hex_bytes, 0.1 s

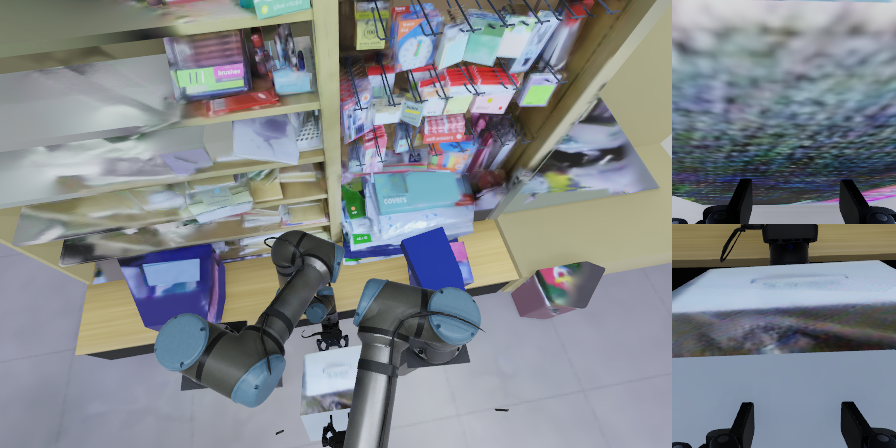R -18 1461 -32, -9 64 76, 99 -1 12, 60. L -40 1617 188, 12 55 -82, -99 0 -14, 60. Camera 1804, -2 88 47, 100 2 0

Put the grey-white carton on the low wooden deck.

8327FE81D8008008004FF80C8047B27ED7EF7FD51D
